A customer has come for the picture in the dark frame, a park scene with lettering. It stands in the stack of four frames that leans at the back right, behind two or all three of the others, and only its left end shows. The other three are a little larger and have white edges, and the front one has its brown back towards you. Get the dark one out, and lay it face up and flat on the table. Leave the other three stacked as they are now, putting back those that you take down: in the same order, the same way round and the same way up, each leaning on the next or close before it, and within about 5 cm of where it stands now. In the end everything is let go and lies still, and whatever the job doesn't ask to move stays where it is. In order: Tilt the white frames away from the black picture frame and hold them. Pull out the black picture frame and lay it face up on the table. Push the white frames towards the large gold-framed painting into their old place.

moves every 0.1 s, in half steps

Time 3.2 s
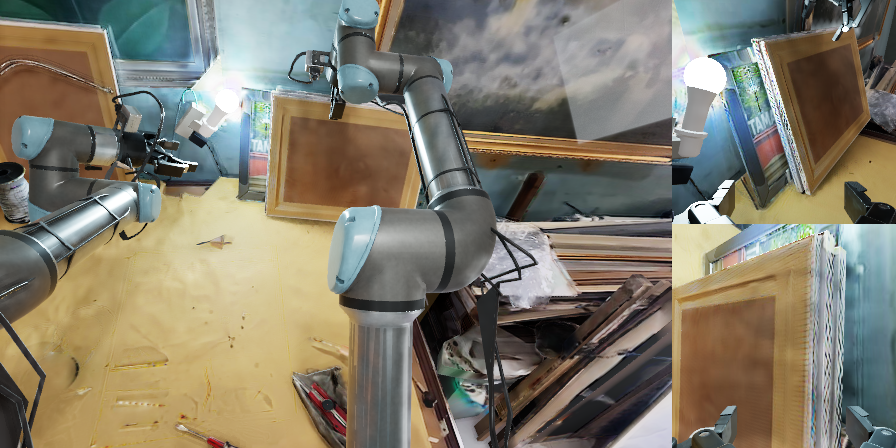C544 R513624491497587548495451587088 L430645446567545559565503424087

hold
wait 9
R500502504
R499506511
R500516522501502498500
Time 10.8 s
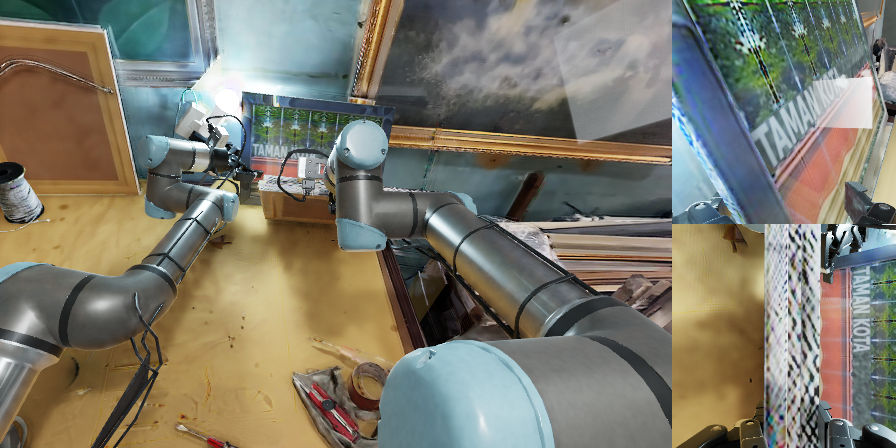C544 R515641423497580560496440580042 L463675487570543557557513419081

L485408450521540497467
L492404445521540499470
L493406443521538499475
L496416436520540501481
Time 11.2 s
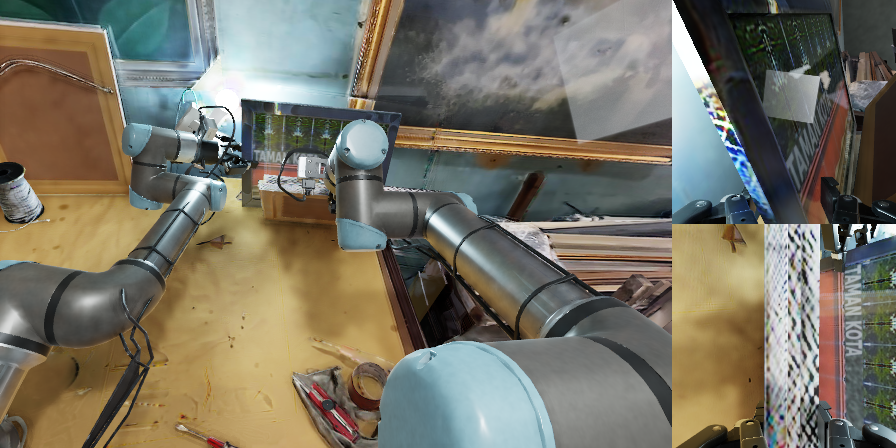C544 R515641423497580560496440580042 L462664481579538548543520412050

L496430431519540503483
L497450425518542504487
L496470422519546507488
L495486424518546509487
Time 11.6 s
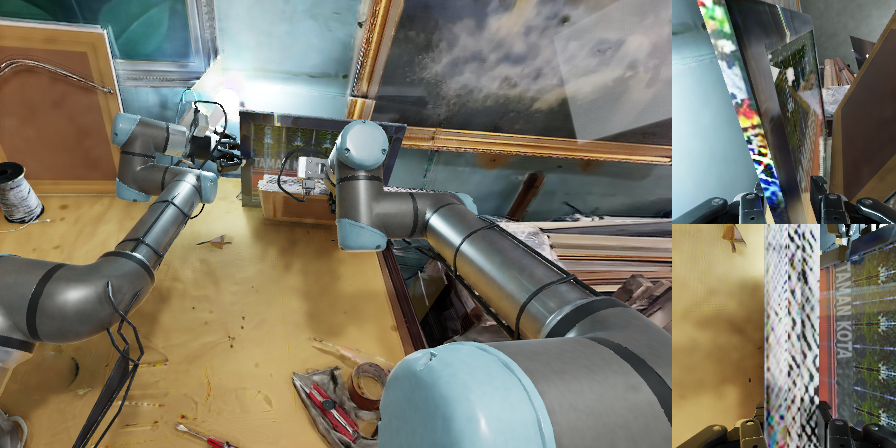C544 R515641423497580560496440580042 L462659474585536538529527408038

L494496426517546511488
L494502435515540510485
L495504442513534509486
L496502454513524506473
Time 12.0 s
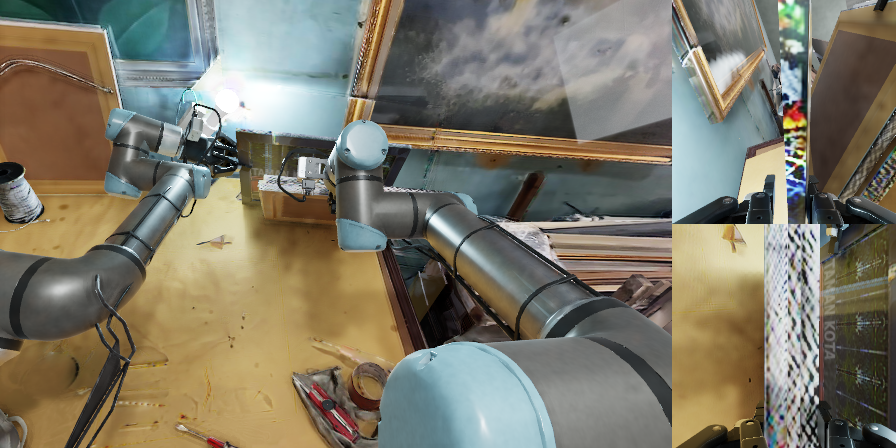C544 R515641423497580560496440580042 L462659465589538524511533406026

L496502462513516506475
L496498476510508503481
L498496486506504501483
L497494492504502500486
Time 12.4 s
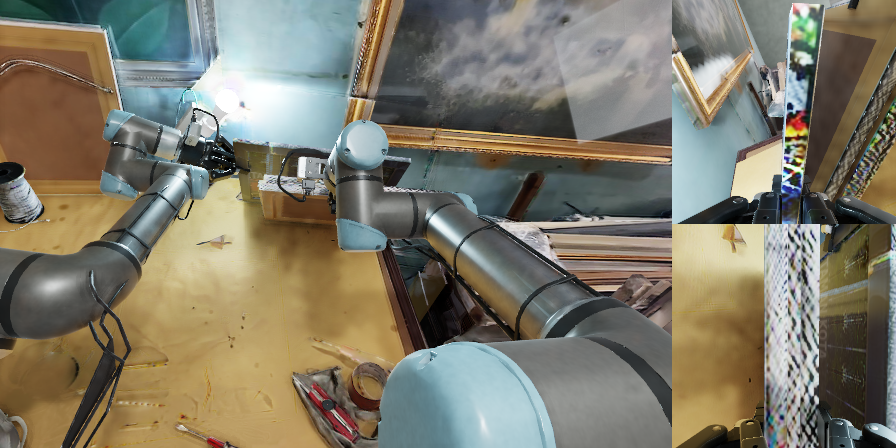C544 R515641423497580560496440580042 L462661461590540520504538407014

L498492495503500499486
L499490497503500499486
L499490497
L498490499
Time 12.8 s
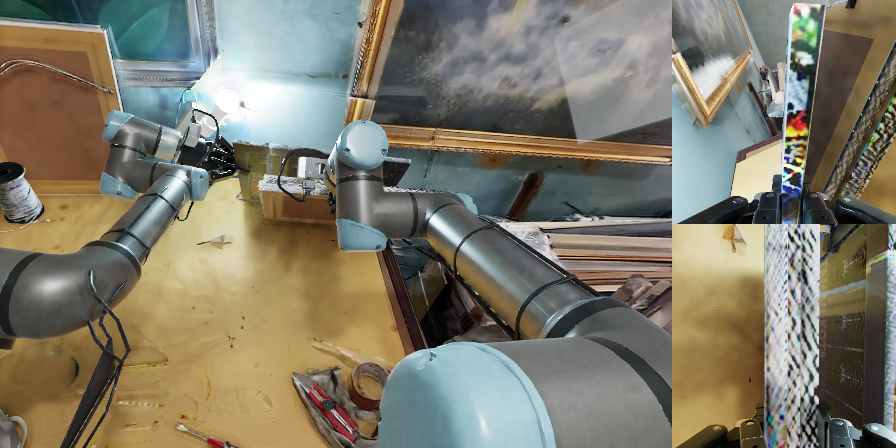C544 R515641423497580560496440580042 L462661461590539520504538408014

L498490499
L498490499
L498490499
L498490499
L498490499
L498490499
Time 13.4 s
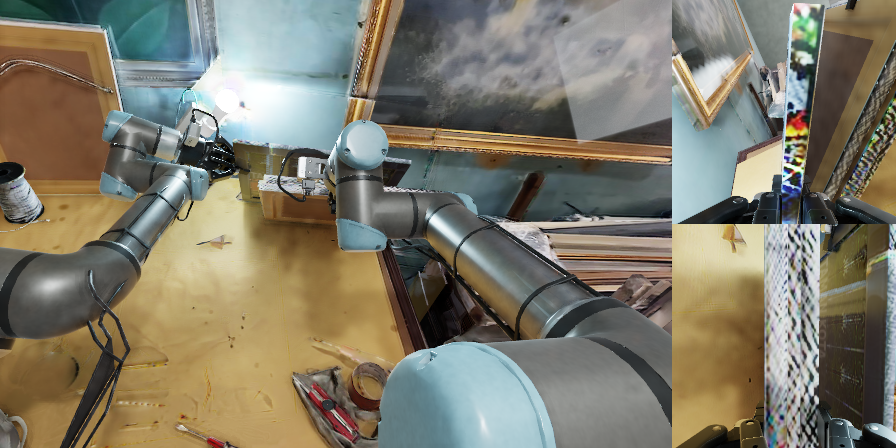C544 R515641423497580560496440580042 L462660461590539520504538408014

L498492499
hold
hold
hold
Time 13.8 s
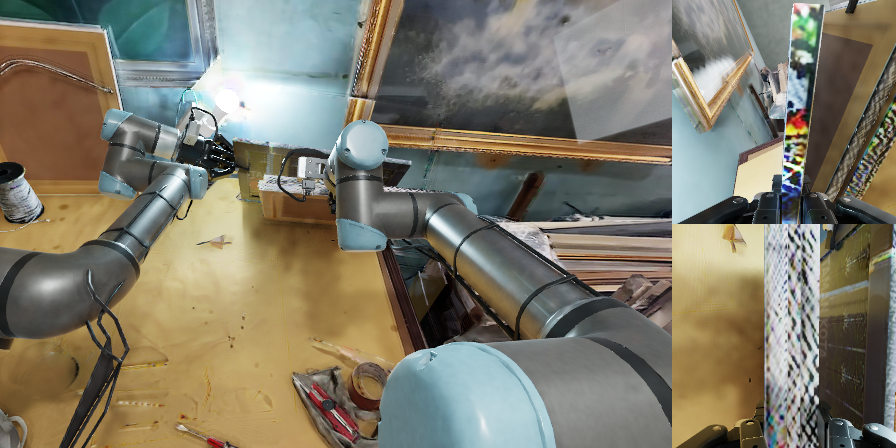C544 R515641423497580560496440580042 L461659461590539520504539408014

hold
L502504501
L502504501
L502504501
L502504501
L502504501
L502504501
L492504498
L485504495502500501490
L463500488
L441498484504500502490
L410484478505500503490
L385478474505500503490
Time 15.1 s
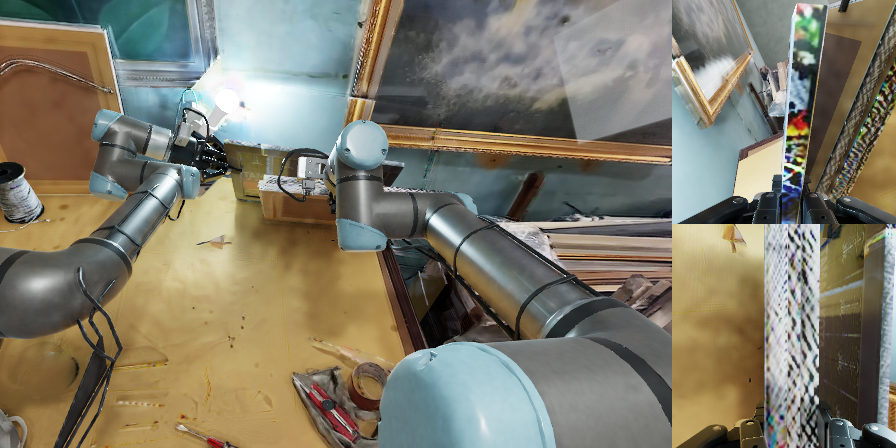C544 R515641423497580560496440580042 L457660459590539521504540408014

L365466471504498504490
L349456467504496506490
L346440459502494510490
L347426453502492514490
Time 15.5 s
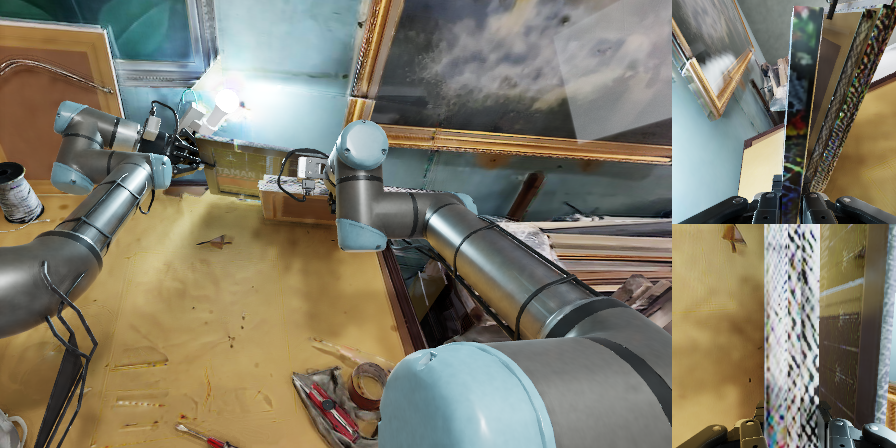C544 R515641423497580560496440580042 L441656456589541522504541409014

L350416446500490518490
L355408441500488522490
L357404438499486524490
L355404437499486524490
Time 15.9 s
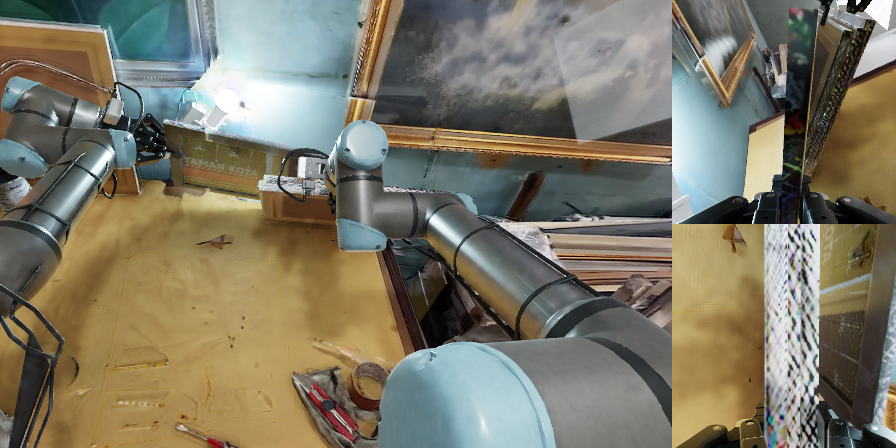C544 R515641423497580560496440580042 L421645449583549527505542409014

L350416437498486517490
L344430436498486513490
L350456424496476500490
L359478410491468491490
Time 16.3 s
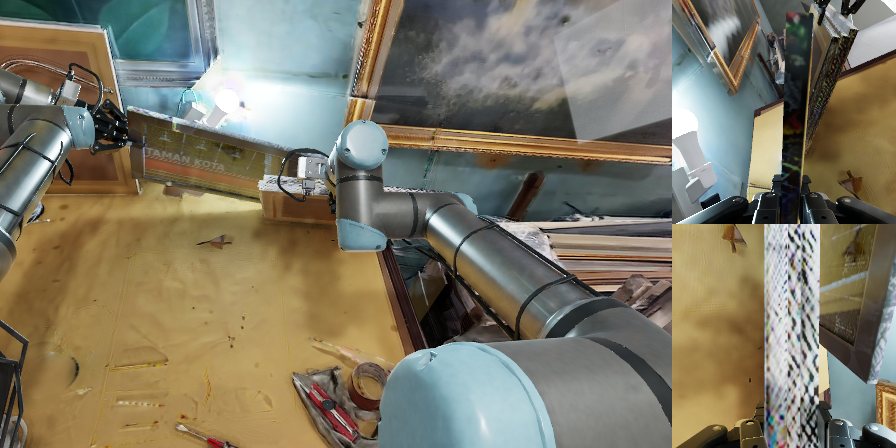C544 R515641423497580560496440580042 L405637443579553531507542409014

L375498400487460480490
L391512392486456471490
L413524379486454466490
L433534366486454462490
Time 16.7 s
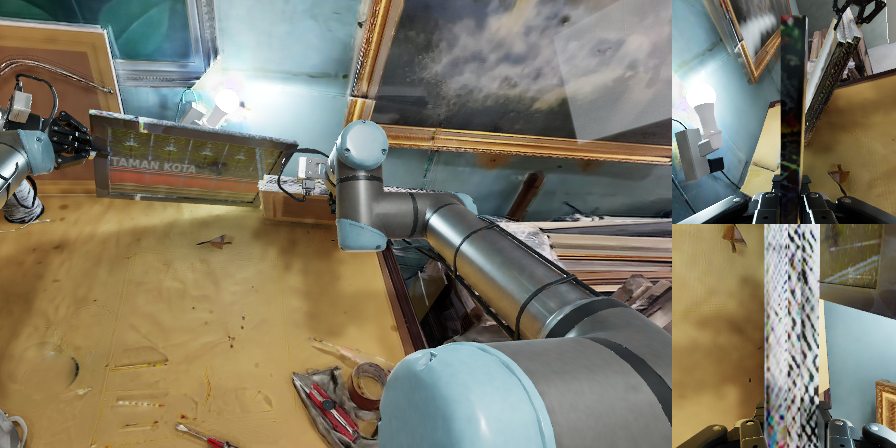C544 R515641423497580560496440580042 L390637431577549541526535410014

L457538353485454459490
L475540343486454457490
L494534332486456457490
L508528326485460459490
